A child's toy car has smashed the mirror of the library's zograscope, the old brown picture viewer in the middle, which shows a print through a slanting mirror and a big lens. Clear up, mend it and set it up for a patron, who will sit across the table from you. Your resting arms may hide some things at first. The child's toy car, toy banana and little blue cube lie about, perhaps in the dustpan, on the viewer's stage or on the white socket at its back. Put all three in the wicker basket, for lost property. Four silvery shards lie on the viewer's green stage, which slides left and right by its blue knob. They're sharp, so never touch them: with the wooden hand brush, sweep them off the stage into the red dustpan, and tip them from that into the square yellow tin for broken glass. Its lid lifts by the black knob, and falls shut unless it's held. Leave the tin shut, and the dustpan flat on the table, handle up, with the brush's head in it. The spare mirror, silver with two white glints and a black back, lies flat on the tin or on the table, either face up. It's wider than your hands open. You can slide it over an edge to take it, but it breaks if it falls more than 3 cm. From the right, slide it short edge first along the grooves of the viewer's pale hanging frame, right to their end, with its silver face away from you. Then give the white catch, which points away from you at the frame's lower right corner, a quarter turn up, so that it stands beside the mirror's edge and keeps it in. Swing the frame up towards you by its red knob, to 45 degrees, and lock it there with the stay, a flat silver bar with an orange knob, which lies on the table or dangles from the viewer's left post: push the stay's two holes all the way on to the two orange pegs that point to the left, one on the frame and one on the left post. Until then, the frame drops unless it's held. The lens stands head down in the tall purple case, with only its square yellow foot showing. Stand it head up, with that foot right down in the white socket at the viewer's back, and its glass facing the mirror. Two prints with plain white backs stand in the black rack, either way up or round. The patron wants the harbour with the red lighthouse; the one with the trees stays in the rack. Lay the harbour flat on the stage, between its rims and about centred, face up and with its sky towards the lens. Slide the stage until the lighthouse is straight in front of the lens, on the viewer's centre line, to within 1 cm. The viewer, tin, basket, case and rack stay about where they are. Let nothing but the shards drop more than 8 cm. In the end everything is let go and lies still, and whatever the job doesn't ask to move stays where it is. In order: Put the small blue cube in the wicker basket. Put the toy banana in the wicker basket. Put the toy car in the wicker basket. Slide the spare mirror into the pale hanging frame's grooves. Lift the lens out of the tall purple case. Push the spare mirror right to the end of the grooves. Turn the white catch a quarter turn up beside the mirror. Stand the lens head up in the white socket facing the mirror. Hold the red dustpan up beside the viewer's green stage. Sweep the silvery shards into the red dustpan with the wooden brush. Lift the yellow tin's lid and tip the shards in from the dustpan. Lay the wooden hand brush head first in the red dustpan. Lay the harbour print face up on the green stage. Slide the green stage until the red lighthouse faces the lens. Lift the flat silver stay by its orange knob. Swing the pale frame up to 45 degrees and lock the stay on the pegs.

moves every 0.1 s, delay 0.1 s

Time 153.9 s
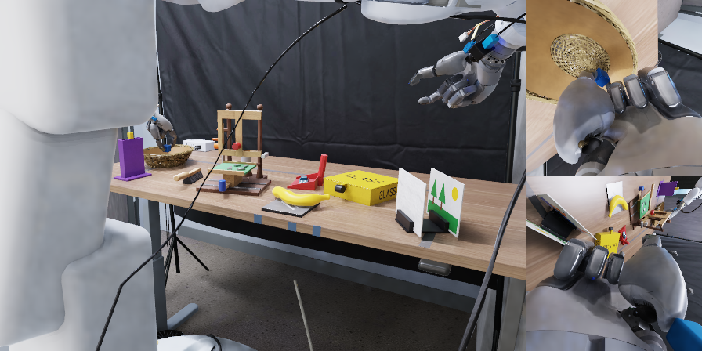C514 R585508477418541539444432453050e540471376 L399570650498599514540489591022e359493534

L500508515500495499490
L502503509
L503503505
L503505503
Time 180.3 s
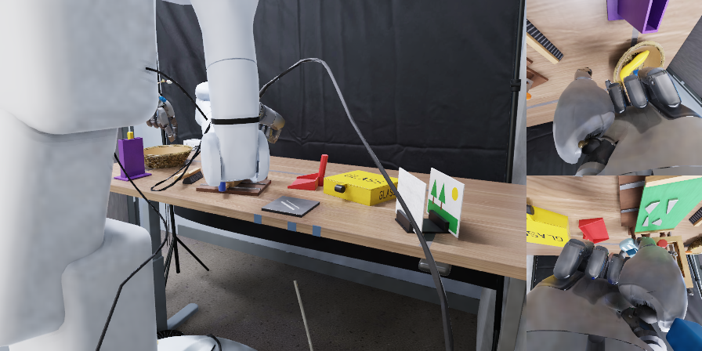C514 R493547544484586549414513450027e488532408 L415553605512599498490504599042e341507505

R463489493501487497490 L509498464499510496500
R475492495501492499490 L504500476499506498500
R476497500500492499490 L504500475499506498500
R471500503500489498490 L509498470499508496500
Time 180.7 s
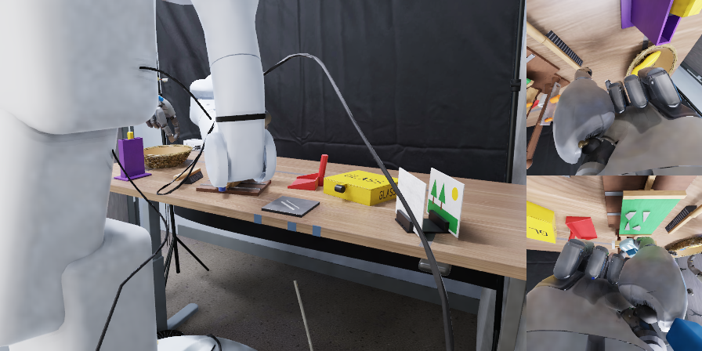C514 R482545542480586546422515439027e490532405 L419552594516599495501505600042e336506498

R465501505500486497490 L510498463498510496500
R479499504500491498490 L504500476498506498500
R480502509499492498490 L505500477499506497500
R475508515498490498490 L509499471499509495500
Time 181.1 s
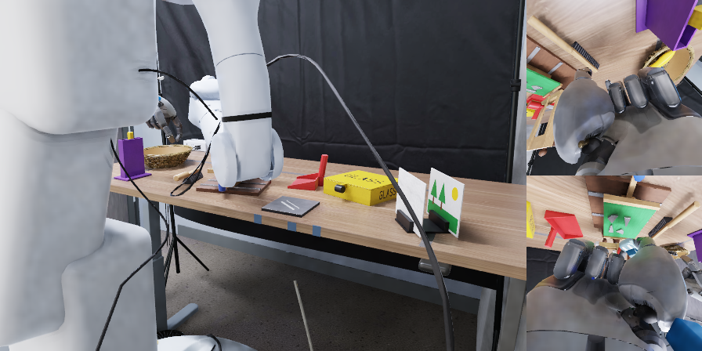C514 R472546543476588541432515428027e492531406 L422551583520598491512506599042e332506491

R469511518497487498490 L511500463498511495500
R482504513499492498490 L504501478499506498500
R484504516498493499490 L504502484499506497500
R478509520496491499490 L508502482499508495500
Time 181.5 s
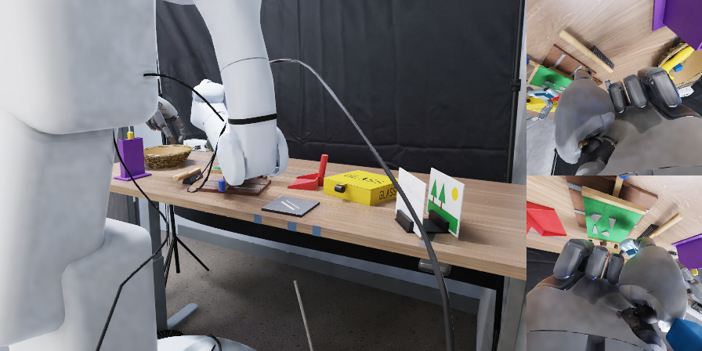C514 R463551548472590534442512419027e494532413 L426550572524596487525507597042e330505485

R476510523496490499490 L508504480498509495500
R484505519498493499490 L504504486499506496500
R484501514498495499490 L500503495
R482499511497496500490 L498502499
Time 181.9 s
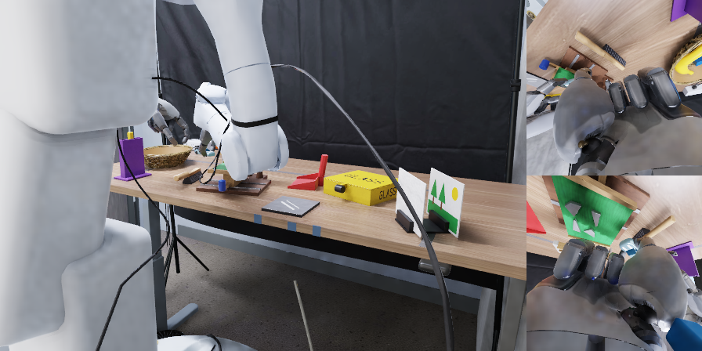C514 R455557554470592525451507413027e495532423 L430550566529594484535506594042e329504481

R481498510497496500490
R486497509497496500490
R488497507498497500490
R490496506499498500490
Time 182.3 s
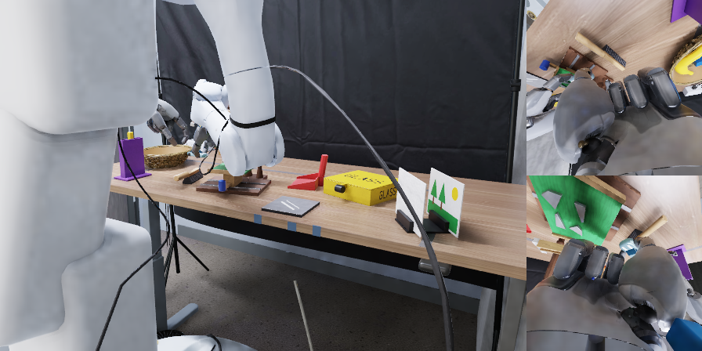C514 R449558556468593517455501411027e493531430 L429551566529594484535506594042e328504481

R490497505499498500490
R492497506499498500490
R492497506
R491497505500498500490
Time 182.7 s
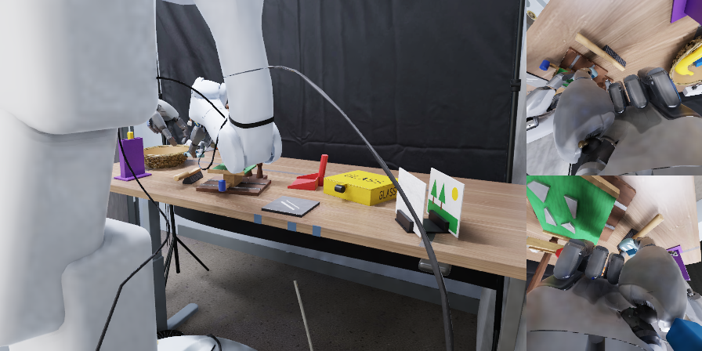C514 R447558557468594514457499410027e492531433 L429551566529594484535506594042e328504481

R493496503
R496495503
R497496503
R498496502
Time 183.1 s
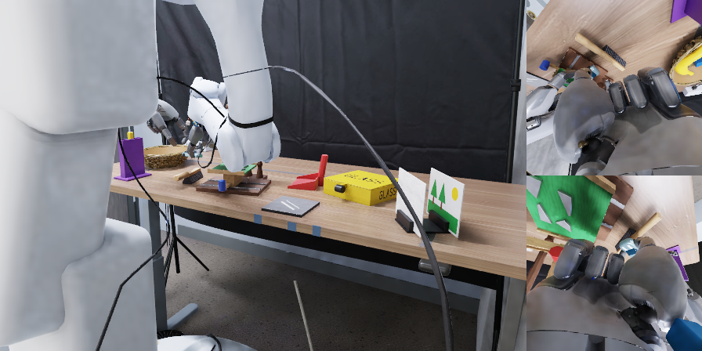C514 R445559558468594513458498409027e492531434 L429551566529594484535506594042e328504481

R498496502
R498496502
R498496502
R499497501
